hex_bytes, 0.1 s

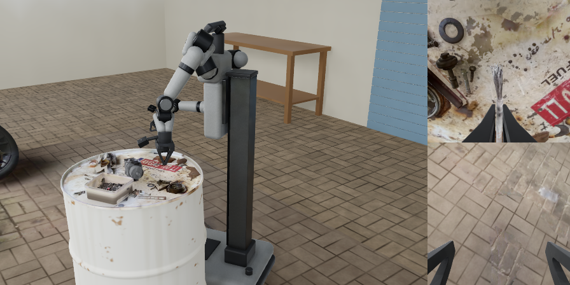R -364 881 2705, -59 68 44, 40 -24 89, 89. L -201 721 1742, -4 100 -1, -24 0 97, 6. Base. Camera 794, 0 34 94, 100 0 0

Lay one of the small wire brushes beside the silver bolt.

8008008008008008000307BC7F28838017F77E3FFF800800800
